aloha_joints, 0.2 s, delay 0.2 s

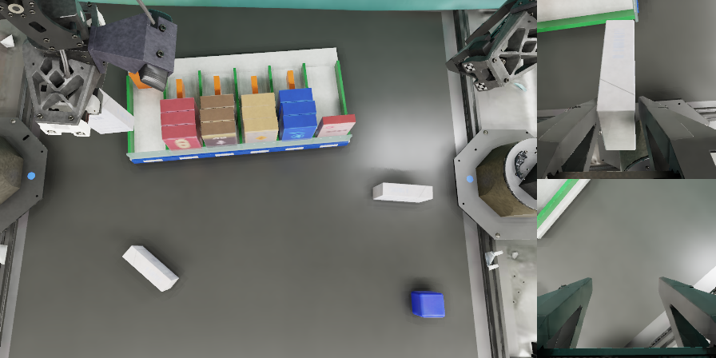R joints -43 -42 46 1 60 -1, 154 -295 215, 29 33 -90, 75 -67 0, 43. L joints 16 -14 22 -2 88 16, 64 215 215, -6 11 -99, -100 -1 6, 19. Camera -137 -3 677, 21 -3 -98, 1 -100 4
[0.272, -0.237, 0.387, -0.038, 1.541, 0.283, 0.34, -0.745, -0.739, 0.807, 0.017, 1.049, -0.016, 0.76]

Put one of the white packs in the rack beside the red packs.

[0.226, -0.243, 0.445, -0.005, 1.406, 0.125, 0.13, -0.745, -0.739, 0.807, 0.017, 1.049, -0.016, 0.76]
